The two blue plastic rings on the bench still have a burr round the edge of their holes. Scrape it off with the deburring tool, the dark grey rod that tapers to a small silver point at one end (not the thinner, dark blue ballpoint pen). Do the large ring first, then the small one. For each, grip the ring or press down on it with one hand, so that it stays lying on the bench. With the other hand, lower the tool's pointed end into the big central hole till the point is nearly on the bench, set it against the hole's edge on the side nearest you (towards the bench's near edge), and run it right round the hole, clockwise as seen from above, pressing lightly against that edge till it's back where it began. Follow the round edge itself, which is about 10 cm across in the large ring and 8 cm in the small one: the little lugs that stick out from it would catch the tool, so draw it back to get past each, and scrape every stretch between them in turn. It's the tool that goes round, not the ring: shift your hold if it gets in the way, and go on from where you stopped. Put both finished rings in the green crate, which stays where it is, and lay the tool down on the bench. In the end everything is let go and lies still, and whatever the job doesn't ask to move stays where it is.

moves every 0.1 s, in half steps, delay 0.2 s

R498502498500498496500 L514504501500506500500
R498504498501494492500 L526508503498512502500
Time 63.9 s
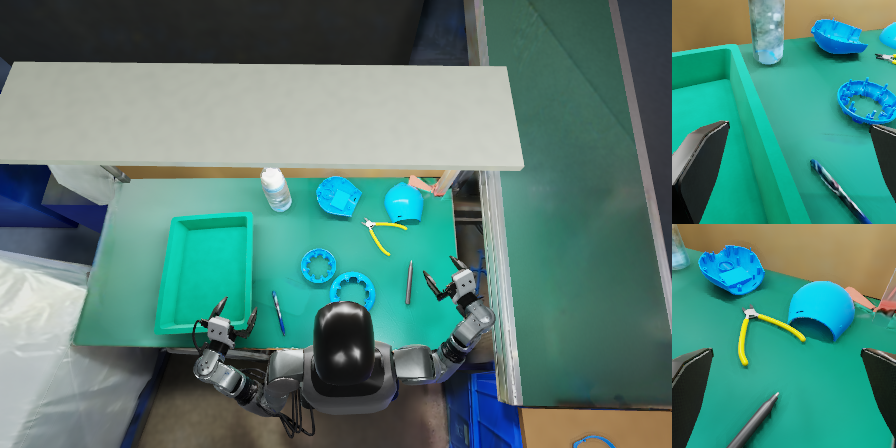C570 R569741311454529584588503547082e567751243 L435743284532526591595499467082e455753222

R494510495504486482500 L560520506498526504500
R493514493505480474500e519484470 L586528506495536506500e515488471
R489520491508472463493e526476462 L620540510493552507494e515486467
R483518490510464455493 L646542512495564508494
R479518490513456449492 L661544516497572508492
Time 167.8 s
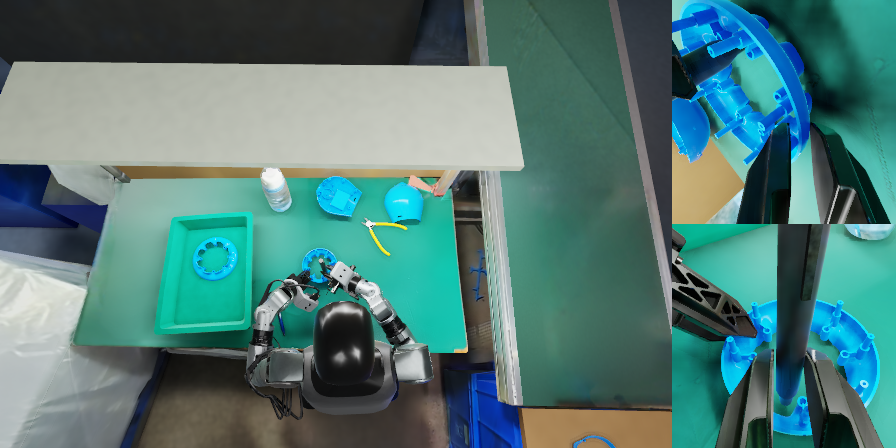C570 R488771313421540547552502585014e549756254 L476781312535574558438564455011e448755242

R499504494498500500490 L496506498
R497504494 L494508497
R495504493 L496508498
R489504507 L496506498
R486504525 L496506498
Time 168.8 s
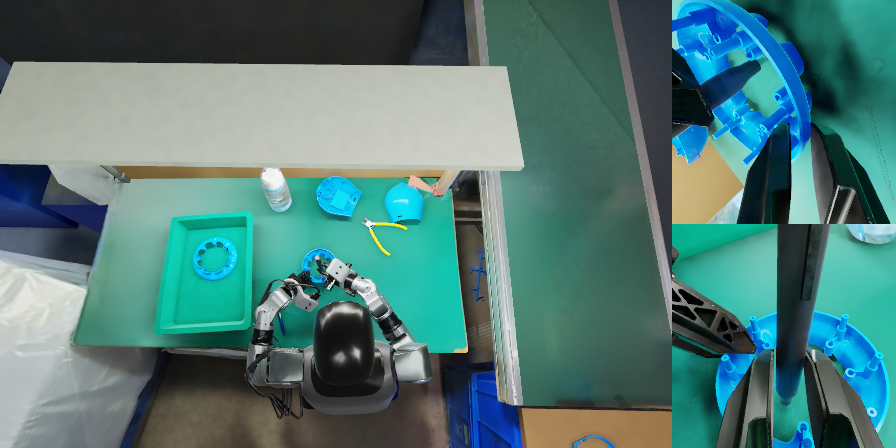C570 R484772316420539546552505585014e546756256 L476781312534575557438564454011e448755243

L496506498
L494506497
L494506497
L496506498
L496508498
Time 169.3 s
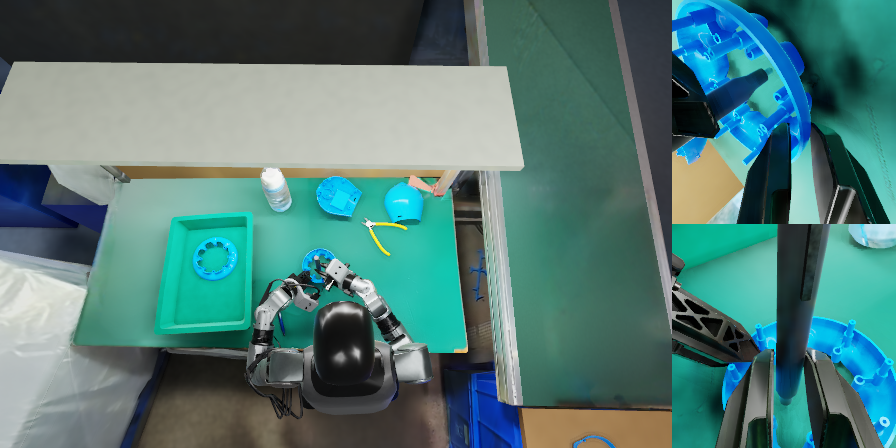C570 R483771315419536547552507585014e545756255 L476781312534575557438564454011e448755243

L496508498
L496506498
R499498488 L496506498
R498498476 L496506498
R497498470 L496506498
R497500474 L496506498
R498502484 L496506498
R497502492498498500490 L494506497
R493504493 L496506498
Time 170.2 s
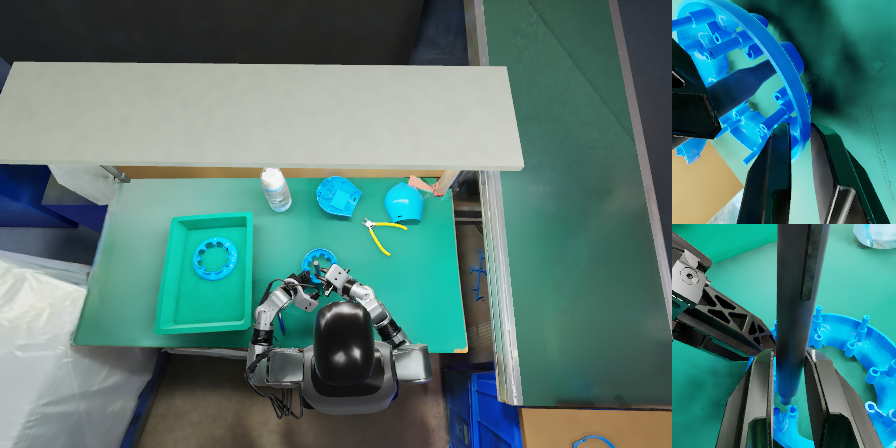C570 R483771311420535548554506584014e546757252 L476781312534575557438564454011e448755243

R490504495498498502490 L496506498
R488504497496498504490 L496506498
R486504497496496504490 L494506497
R495502512 L494506497
R504502524498496500490 L496506498
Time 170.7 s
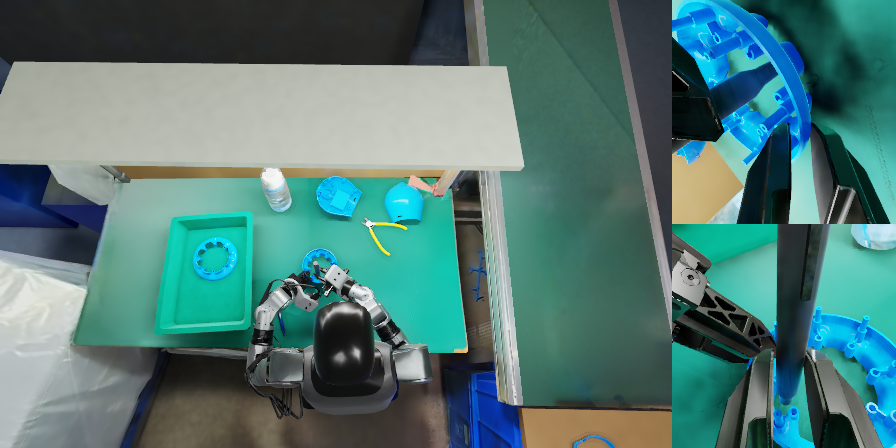C570 R482771311420535549554506584014e545757252 L476781312534575557438564454011e448755243

R506494525502498500490 L496506498
R508488519504500498490 L496506498
R509462513508500497490 L496506498
R511438515511500495490 L496506498
R535430509507498487490 L494500497
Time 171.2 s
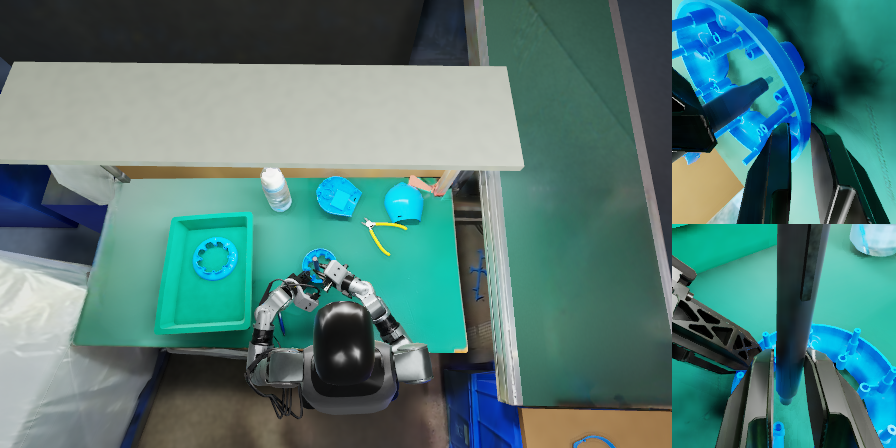C570 R482769315419534548552505585014e545756255 L476781312534575557438564454011e448755243

R560436504500496478490 L494492497
R605462498492492463490 L487470493
R631480493486490454490 L481448492498498504490
R654502489481488446490 L465412491500498502490
R650504486479488446490 L461382492504498498490
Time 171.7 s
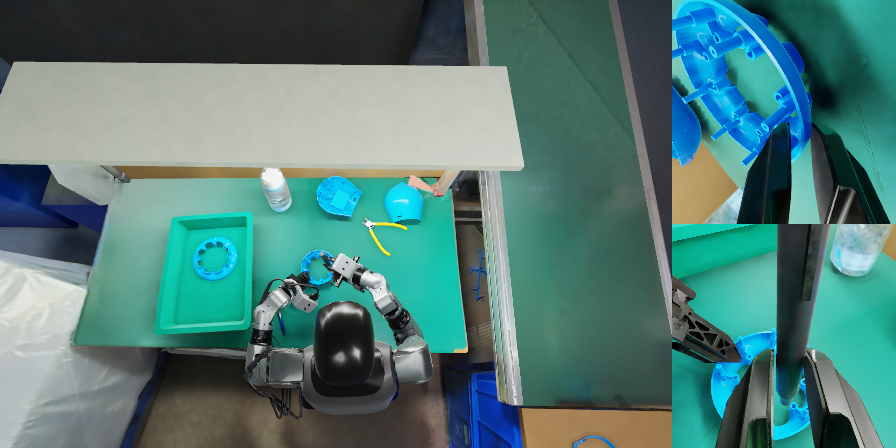C570 R494757316423546544547494588014e552752264 L474780310531578553436559451011e446754243

R644514490478488440490 L441366484502498500490
R634520491478488438490 L430362479500498500490
R619534494476486433490 L412378471498498504490e425398485
R611542495477484429490 L405394467495498506490e436392472
R611546497477484425490 L387422463493496509490
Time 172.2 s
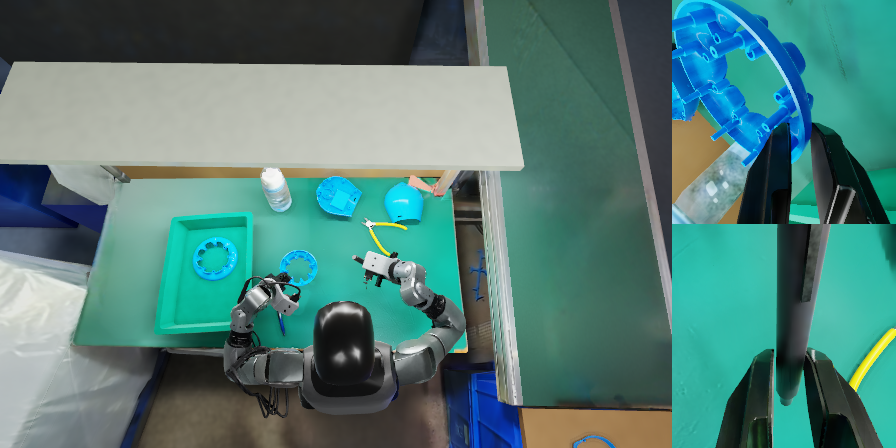C570 R525760312449582527531489594014e573735272 L460759304524584549433550446011e435743244

R615546497477484423490 L381438462495496510490
R617550499479486424490 L365458459492496515490
R615550499481488424490 L358470456492496519490e486426483
R596550501484490432490 L369488461492496517490
R578546508490492443490e469490533 L386500469499498514490
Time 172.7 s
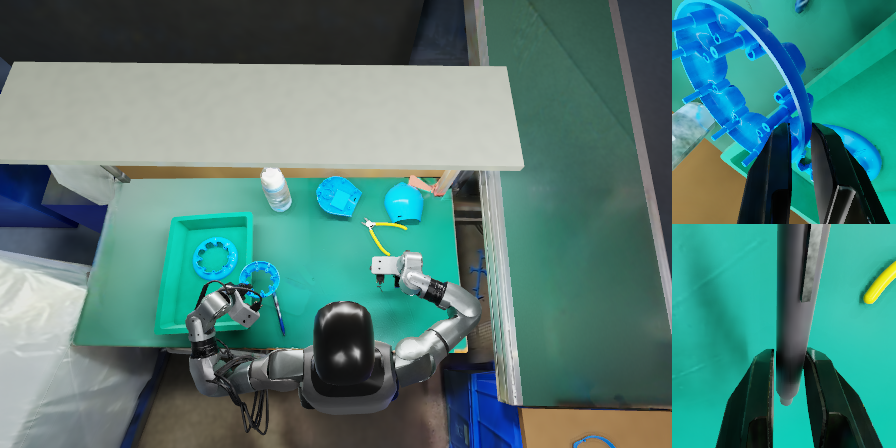C570 R544770309492600506510495599014e577720278 L436749294512592538429535438011e427726238

R549534511496496461490e471494529 L416522480503500508490
R535522513501502474490 L431546481501500508490
R521510508501508488490 L457556488e502520518
R515498515507508495490 L471556489e499504506
R510488521508508499490 L481540492
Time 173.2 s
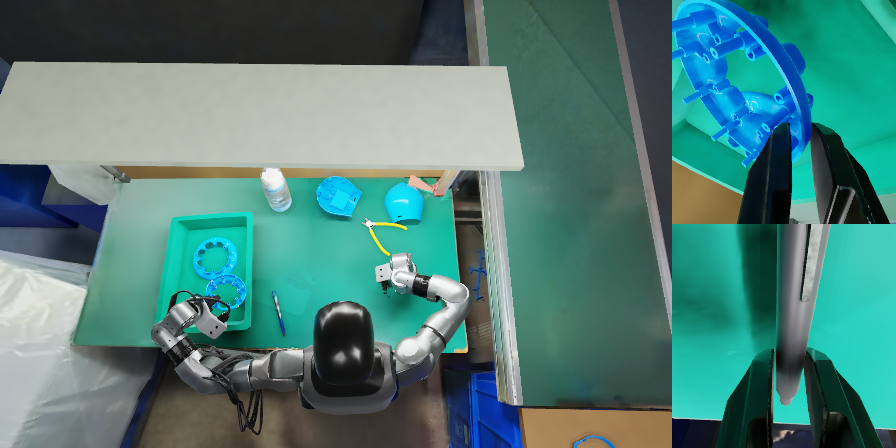C570 R557782307530595496498505600014e571719284 L411755286500595531428522434011e426721240

R508488519508506499490 L484524498
R508488519508508499490 L493504509506500499490
R508488519508506499490e497486506 L497496510506500499490
R506488517508506499490e498486504 L501490512506500499490
R505494507 L503490512506500499490
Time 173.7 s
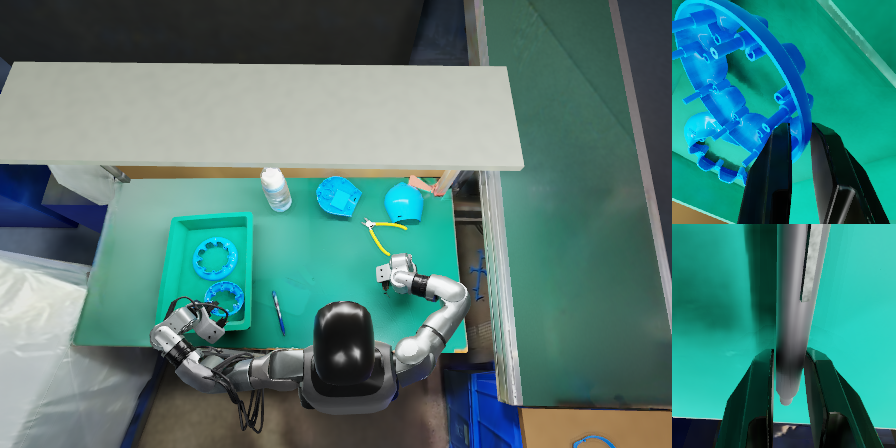C570 R558782308531595496499504600014e571719284 L407764283500596528428519434011e426722240

R504500500 L503488512508500499490
L502486516508502499490
L503488514508502499490
L501494506
hold
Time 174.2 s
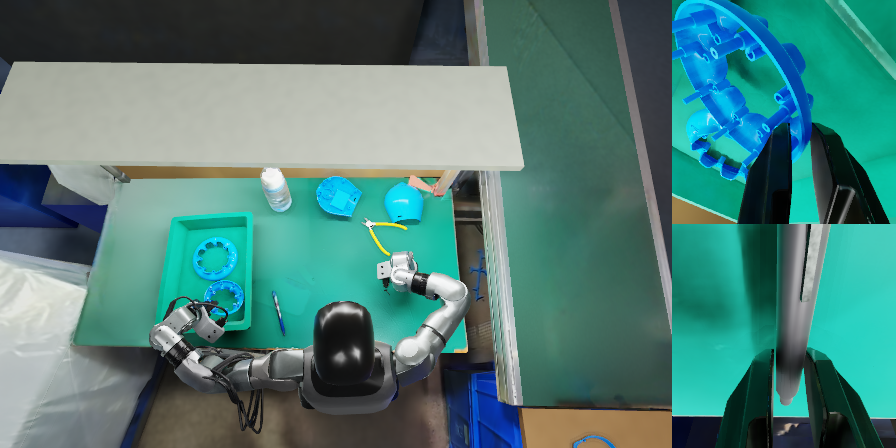C570 R558781309532595498501502600014e570718285 L407763284500595530428521434011e426722240

hold
hold
hold
R500502500 L500504502
R500504502 L500508502
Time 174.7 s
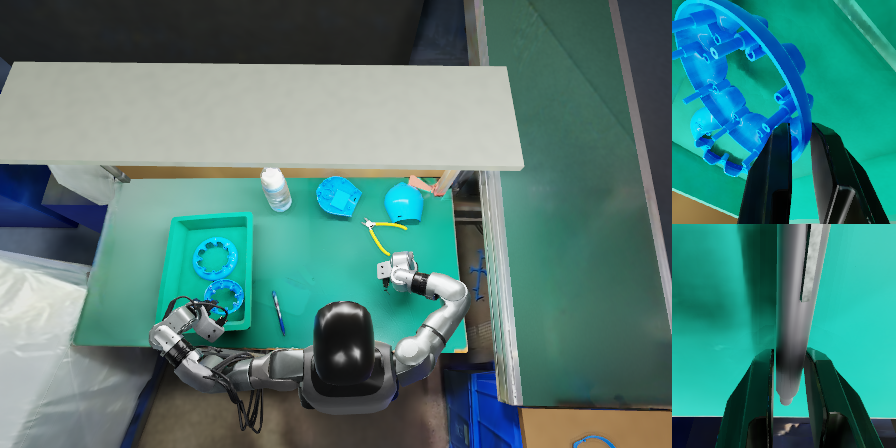C570 R558781309532595498501502600014e570718285 L407763284500595530427521434011e426722240

R500510502 L496518500
R500516500 L494526495
R498518496 L494526495
R498516496 L494522495
R498510498 L496514498
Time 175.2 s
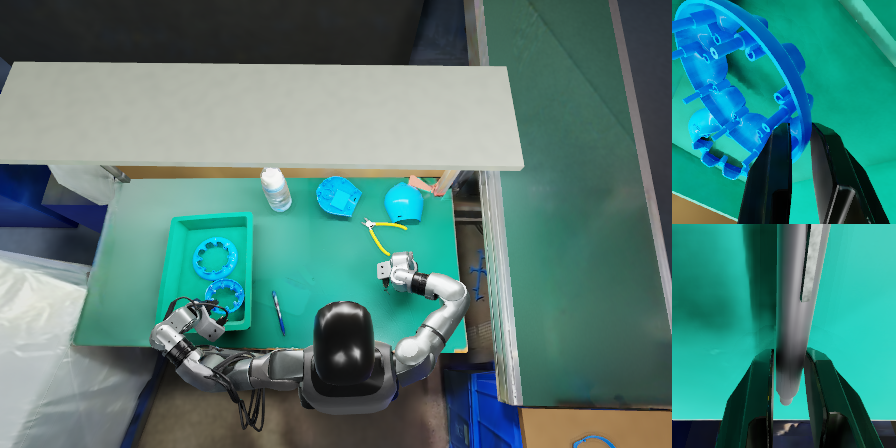C570 R559782309532595498502501600014e570719285 L407765285501595532428522434011e426723240

R498506498 L496510496
R496504498498498502522 L500506498498500500517e499484490
R496504498498498502522 L500504498498500500517e499484490
R496504498498500502518 L500500502500500502514
R498504498 L506500505
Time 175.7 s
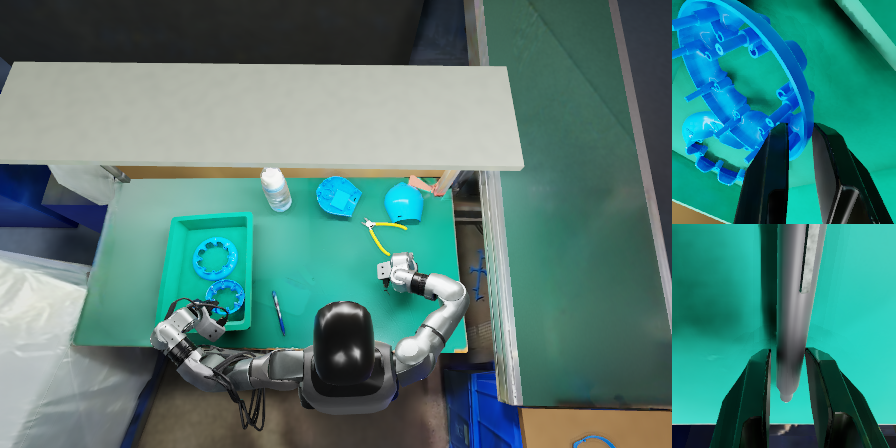C570 R559784309532595498501501600025e570719285 L406768284500595531428521434019e426723240

R498502498
hold
hold
R498492498 L500504500
R500484498 L500506500
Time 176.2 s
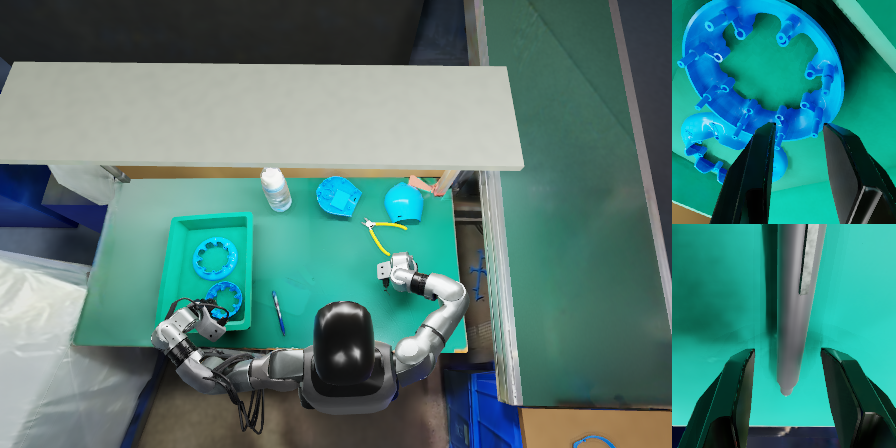C570 R559784309531595498502502600035e570719285 L407767285500595532428522434027e426723239

R504460496504502504500 L498516498
R510438499507506509500 L497524492e499492494
R519414494516514524507 L497516492e499484490
R521402490521520534507 L497502492
R523400486526522543511 L499474492
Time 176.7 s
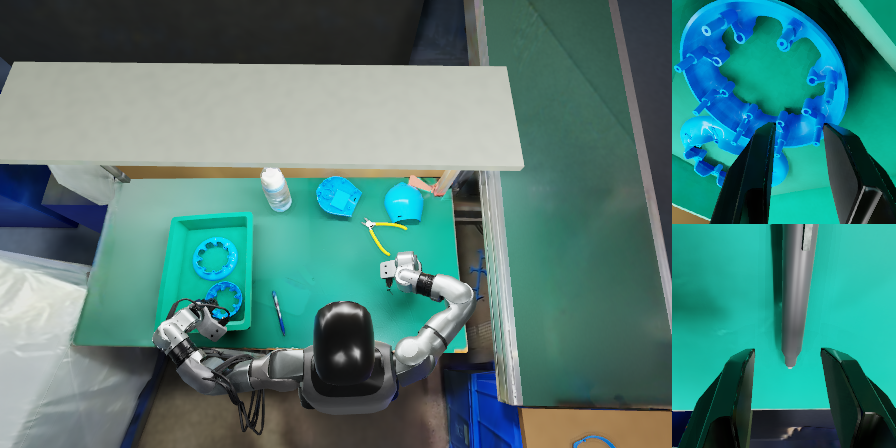C570 R560777309528596499504499600037e574714281 L407770284500595532428522434027e426722239

R511406487528518547507 L497448492
R507422495524514539500 L496420478e499446486
R496442502519508530500 L499406468e502440482
R489470507512500517500 L510402459504502498521
R496486504505502509500 L520402460512502497521
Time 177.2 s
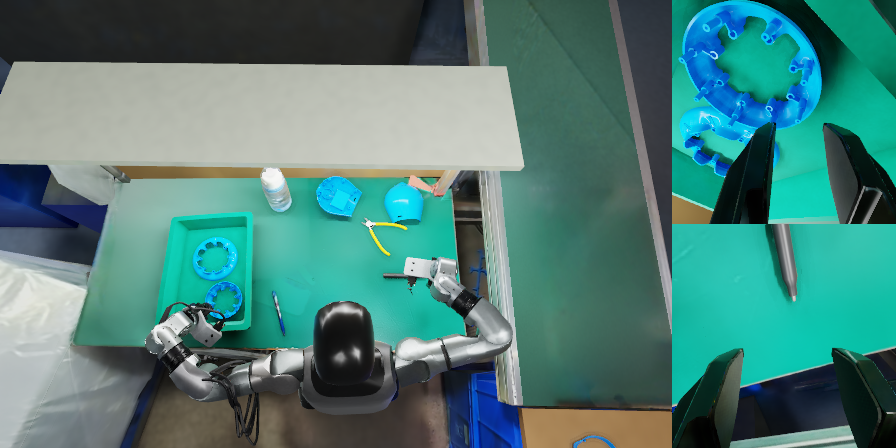C570 R567758305503599512524487596048e585701263 L405761279499596528428519434027e426715236

R497496506 L521424466512502499514
R504496502 L520440482514502499500
R506498503 L512464499512502499500
R504498502 L504484496
R504498502 L500494500
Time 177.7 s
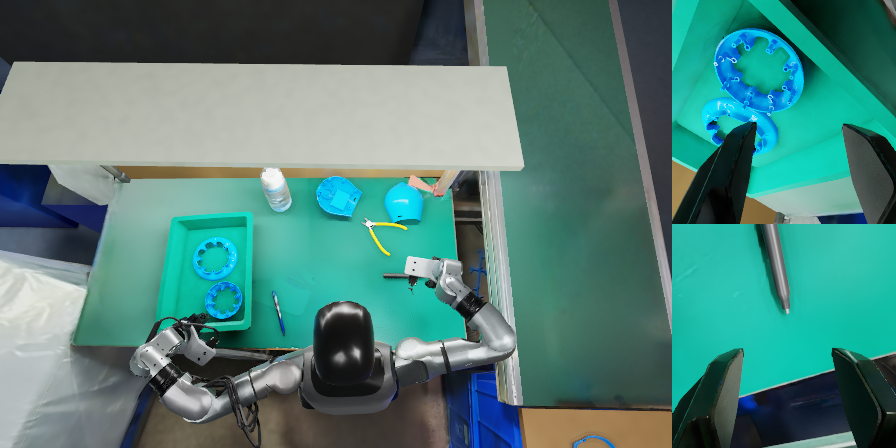C570 R566756305497599515524486596048e585698260 L408747270500596530427520434050e428704228

L497498494
L495500493
L495500491
L495500493
L496500496
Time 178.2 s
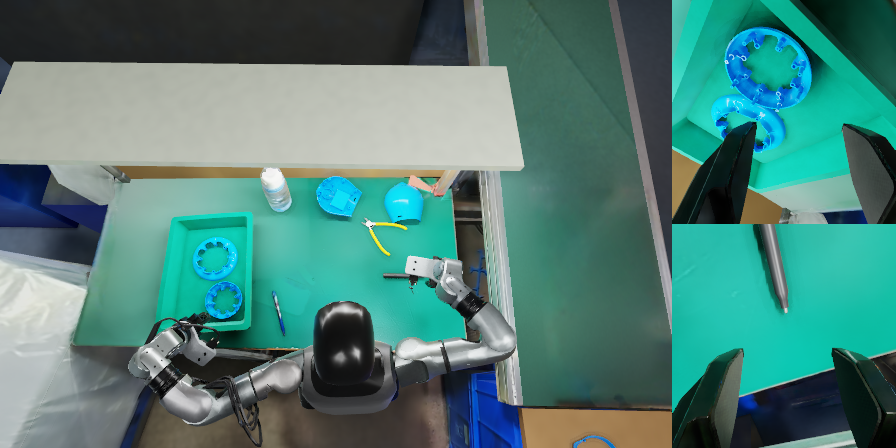C570 R566755306497599516525485596048e585698260 L409745271501595532427522436050e429703227

hold
hold
hold
hold
hold
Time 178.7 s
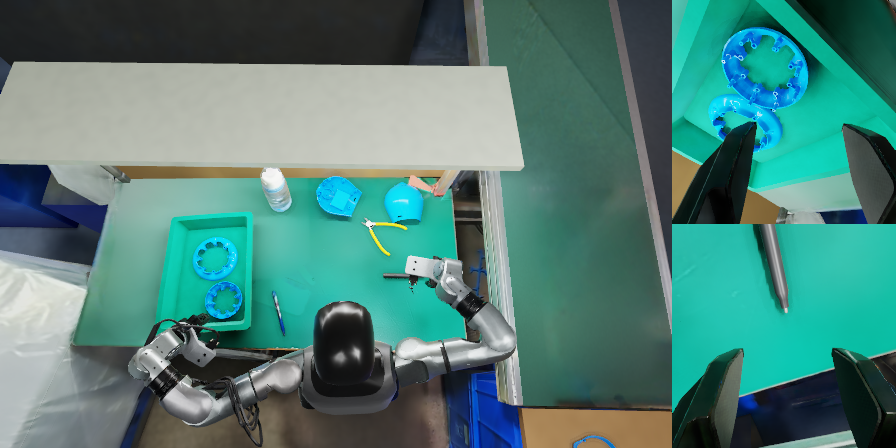C570 R566755306497599516525486596048e585698260 L409745270500595532427522435050e429703226

hold
hold
hold
hold
hold
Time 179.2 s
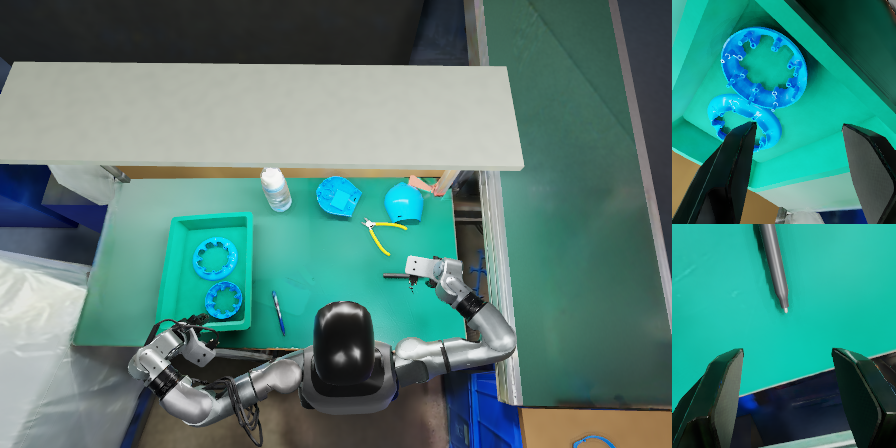C570 R566755306497599516525485596048e585698260 L409745270500595532427522435050e429703226

hold
hold
hold
hold
hold
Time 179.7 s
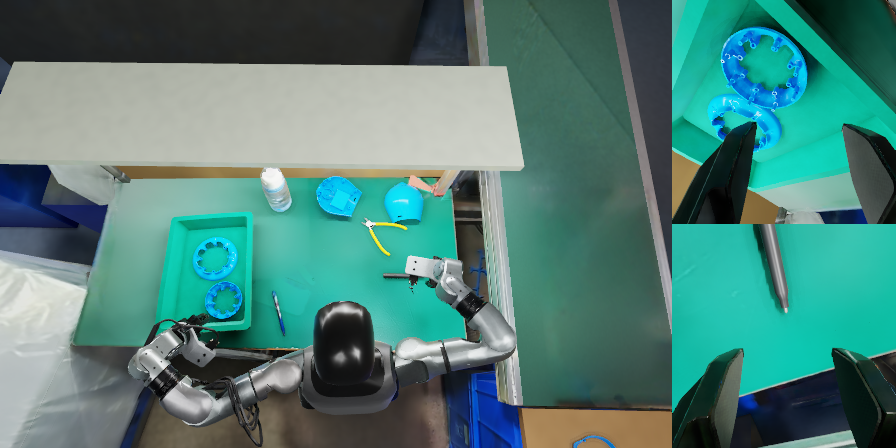C570 R566755306497599516525485596048e585698260 L409745270500595532427522435050e429703226

done
